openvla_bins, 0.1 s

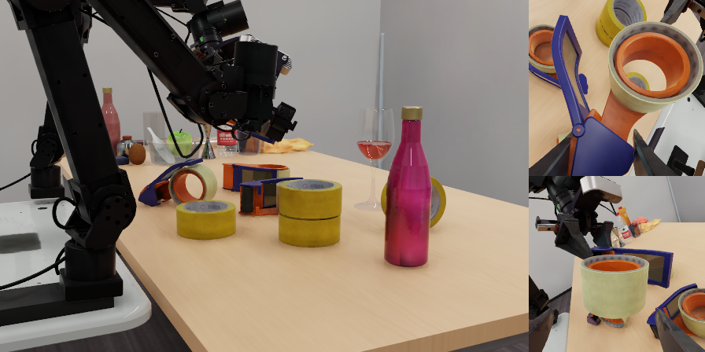R -40 -121 1019, -13 -15 98, 89 42 18, 87. L -77 -151 1169, 27 87 -41, -44 -27 -86, 46. Camera 288, 0 -98 -18

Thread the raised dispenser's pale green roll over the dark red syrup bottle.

128 128 128 128 128 128 254 128 129 128 128 128 128 0
